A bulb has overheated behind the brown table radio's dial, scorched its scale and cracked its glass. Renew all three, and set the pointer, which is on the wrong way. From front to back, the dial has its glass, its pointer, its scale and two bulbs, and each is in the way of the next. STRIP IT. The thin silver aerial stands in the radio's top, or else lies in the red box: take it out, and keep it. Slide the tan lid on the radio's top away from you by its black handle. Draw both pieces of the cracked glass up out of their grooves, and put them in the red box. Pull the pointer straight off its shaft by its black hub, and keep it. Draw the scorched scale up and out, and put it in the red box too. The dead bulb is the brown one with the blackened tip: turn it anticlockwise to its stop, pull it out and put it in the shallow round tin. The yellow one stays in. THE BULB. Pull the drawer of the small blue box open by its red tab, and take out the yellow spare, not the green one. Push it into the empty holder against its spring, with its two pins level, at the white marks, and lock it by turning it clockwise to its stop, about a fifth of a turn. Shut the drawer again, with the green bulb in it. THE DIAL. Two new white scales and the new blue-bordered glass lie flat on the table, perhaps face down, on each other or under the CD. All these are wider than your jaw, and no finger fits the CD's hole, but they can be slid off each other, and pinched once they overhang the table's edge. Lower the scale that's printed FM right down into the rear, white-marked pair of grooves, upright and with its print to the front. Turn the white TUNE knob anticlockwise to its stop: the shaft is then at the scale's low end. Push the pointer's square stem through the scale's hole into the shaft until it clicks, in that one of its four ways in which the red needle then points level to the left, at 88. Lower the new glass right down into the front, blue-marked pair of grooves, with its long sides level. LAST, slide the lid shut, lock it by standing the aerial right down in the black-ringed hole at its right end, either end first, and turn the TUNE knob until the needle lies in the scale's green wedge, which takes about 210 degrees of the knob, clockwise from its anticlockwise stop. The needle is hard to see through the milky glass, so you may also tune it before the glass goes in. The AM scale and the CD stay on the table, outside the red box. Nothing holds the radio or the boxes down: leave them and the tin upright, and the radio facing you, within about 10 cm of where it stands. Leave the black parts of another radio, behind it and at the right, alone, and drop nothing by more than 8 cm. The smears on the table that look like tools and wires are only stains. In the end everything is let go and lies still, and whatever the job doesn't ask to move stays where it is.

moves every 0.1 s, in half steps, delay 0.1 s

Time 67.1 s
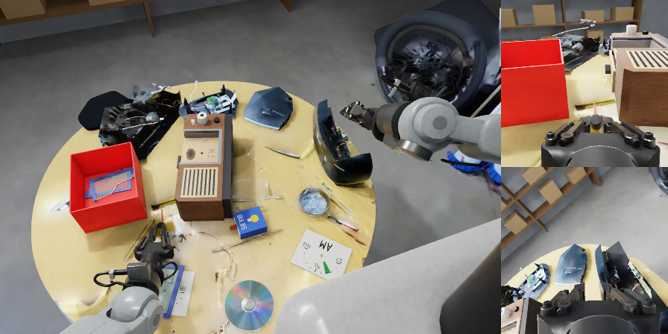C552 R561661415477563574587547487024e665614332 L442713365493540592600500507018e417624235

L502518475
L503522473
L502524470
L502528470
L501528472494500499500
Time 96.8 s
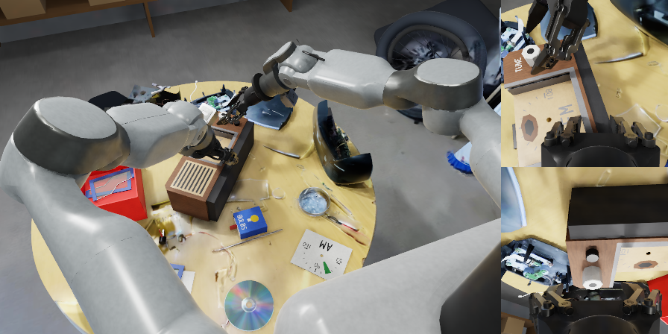C552 R479693445435572523466500406089e590608367 L489700411531586542581500441045e443582314

R500534496 L509498504
R500530496 L509498504
R500524496 L509498504
R500522496 L509498504
R500518496 L509498504
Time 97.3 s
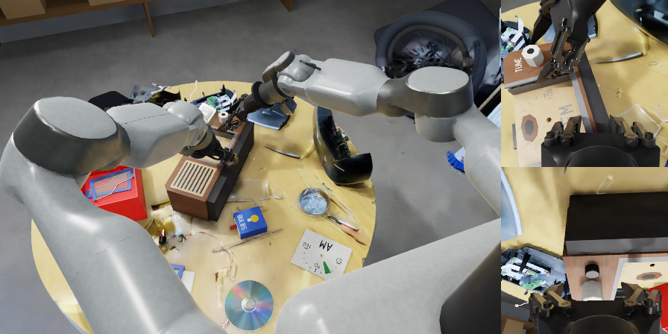C552 R479699445435572523466499406089e588611366 L489700411531586542581500441045e443582314

R500512496 L509498504
R502512496 L509498504
R501514498 L509498504
R502516496 L509498504
R500516496 L509498504
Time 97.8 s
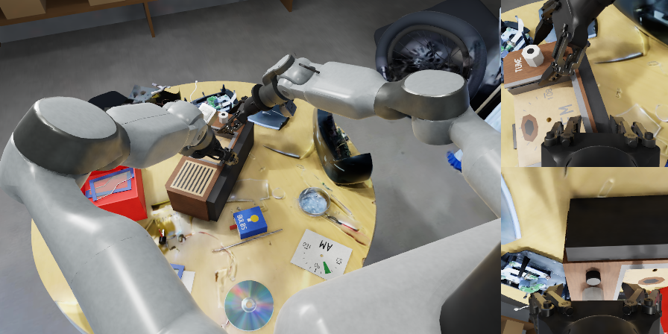C552 R479701446435573523466499406089e587613365 L489700411531586542581500441045e443582314

R500512496501498498460 L509498504
R500508496501498498460 L509498504
R500504496500498500460 L509498504
R501504498500500500460 L509498504
R501504498501500498460 L509498504
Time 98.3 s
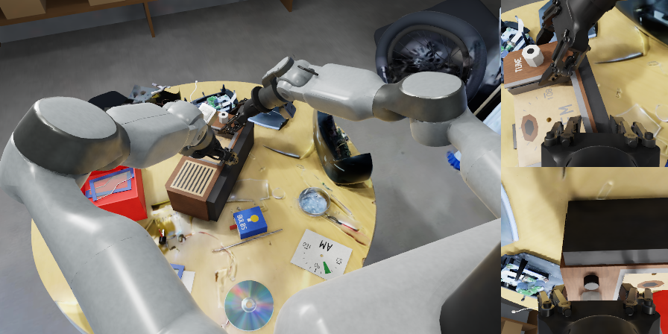C552 R479702445435573523466499406073e587613365 L489700411531585542581500441045e443582314

R502504501501500498460 L509498504
L509498504
L509498504
L509498504
L509498504
L509498504
L509498504
L507498503
L509498504
L509498504
L507498503
L509498504
L509498504
L509498504
R506504501500504500490 L503498499501504498514
R514504502500508500490 L497500497501508498506
R521504503500512500490 L499500497500508500500
R525504502500514500490 L496502498499508502500
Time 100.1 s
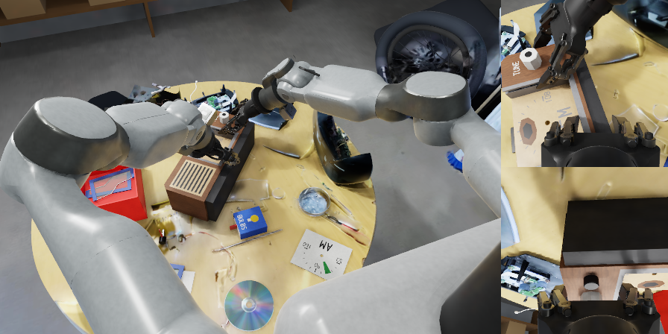C552 R480702445436573526462500407074e590613365 L489700411534585541578499437051e443582314

R531504505500516500490 L501502498500510500500
R534504506500518500490 L498502499500510500500
R539504506501520498490 L498502499499510502500
R542504508501520498490 L499504497499510502500
R546504509501522498490 L501504498500512500500
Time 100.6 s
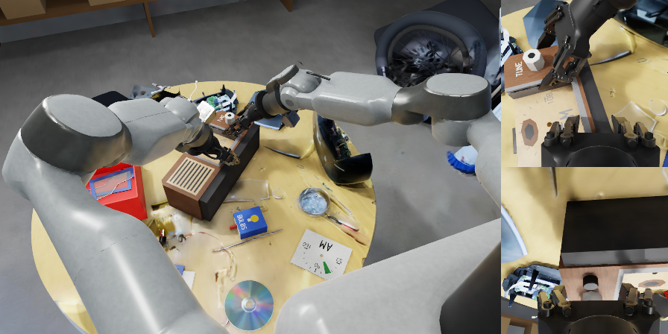C552 R485702444440573534450499414074e599615365 L490700411537585537571500430051e445582315

R548504510500524500490 L498504499500512500500
R551504509500524500490 L498504499500512500500e499514502
R553504508501526498490 L498504499499514502500e499514502
R554504506501526498490e537500496 L500502500500512500500
R554504506501526498490e532498497 L499500502500512500500
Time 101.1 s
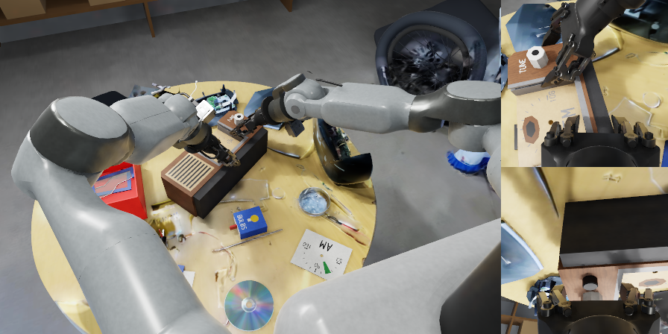C552 R493702443448572545433498426075e607617364 L491700411542585532562500421051e446584317

R554504506502526496490 L503502499500514500500
R555504504502526496490 L500504500500514500500
R553504504501526498490 L498504499499514502500
R553504504501526498490 L496504500499512502500
R551504503501524498490 L496504500500512500500e501516503
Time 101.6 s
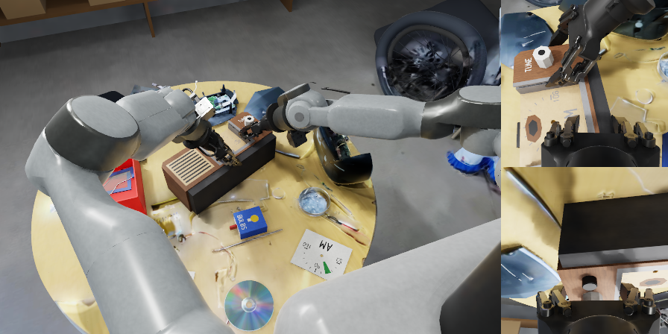C552 R501702441458573554419498441076e613619363 L493700410546585526550499414051e449586319

R550504500502524496490 L495504502500512500500e501520503
R550504500502524496490 L495502502502510501500
R546504499503524499490 L494502504501510503500
R545504498501522498490 L494500504501510503500
R540504498501518498490 L493502506502508501500
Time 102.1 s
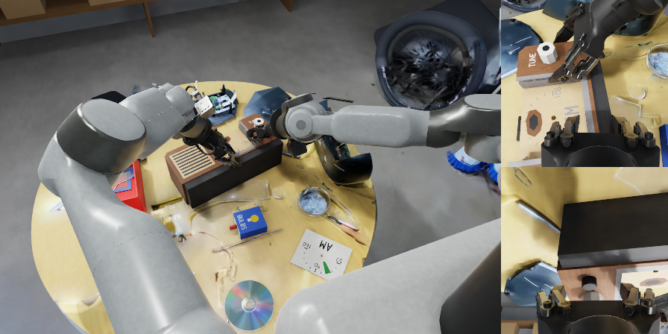C552 R508702439469573561410499457076e615622361 L494700410549585520539499408051e450589320

R530504502501512498490 L492502503
R528504501501512498490 L491502505499502502500
R530504502501512498490 L491502505499504502500e496516498
R527504503502510496490 L491502505e493516497
R524504504502508496490 L491500505502500501500
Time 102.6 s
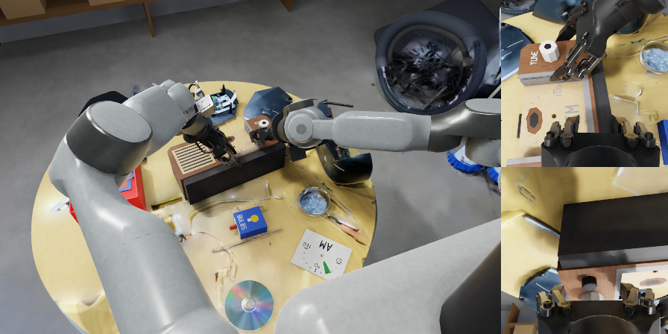C552 R511702437474573563407498464076e616624360 L495700409550585517535499406051e452591321

R524504504501510498490 L491500505
R525504502501510498490 L491500505502502501500
R525504502501510498490 L493500506502504501500
R523504503502508496490 L491500505
R519504506500506496490 L491500505
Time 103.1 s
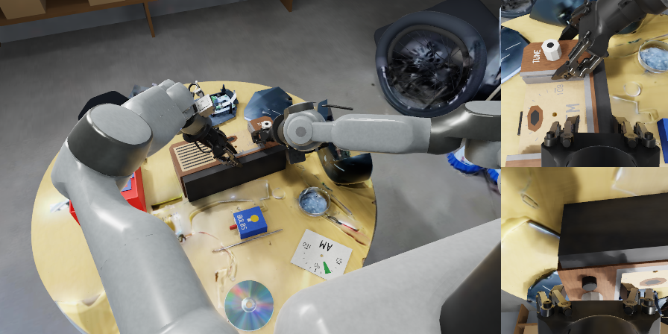C552 R513702436477573565405498468076e616624360 L495700409551585516532499405051e452592321

R517504505 L491500505
R516504507 L491500505
R516504507 L491500505
R516504507 L491500505
R516504507 L491500505
R516504507 L494500504
R516504507 L494500504
R515504506 L494500504
R515504506 L494500504
R515504506 L494500504
R515504506 L494500504
R515504506 L494500504
R515504506 L494500504
R515504506 L494500504
R515504506 L494500504
R515504506 L494500504
R509504508501498498490 L492500503500496500494
R503504508501492498490 L492500503500496500494
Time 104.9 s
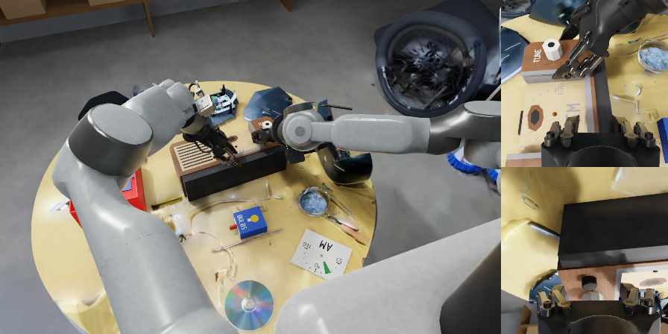C552 R513702436478573565405499469076e616624360 L495700409551585516532499405050e452592321

R499504508501490498514 L489500504502496501490
R497504507501490498500 L489500506501496503492
R493504510496492498513 L486500507501496503494
R486498511492494499505 L484500511e493512495
R480492515492498499500 L484500512e495514496
